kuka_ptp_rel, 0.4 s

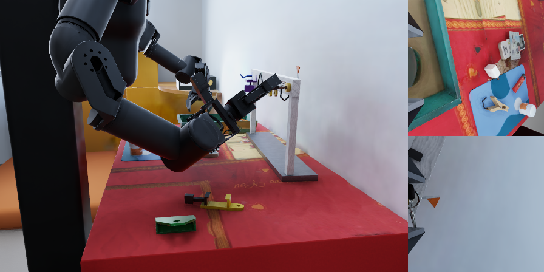R joints 17 -36 18 -90 17 -51 -46, 367 -255 256, 83 14 53, -6 -94 34, 54. L joints -4 68 -29 -74 19 -36 -79, 268 358 89, -21 -70 -68, -96 27 2, 75. Camera 73 -1070 334, 15 96 -24, 99 -15 0

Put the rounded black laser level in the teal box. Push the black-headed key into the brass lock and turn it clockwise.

R: PTP_REL {A1 2.97, A2 1.21, A3 3.62, A4 -6.98, A5 -14.22, A6 3.26, A7 2.70}
R: GRIP(17.3)
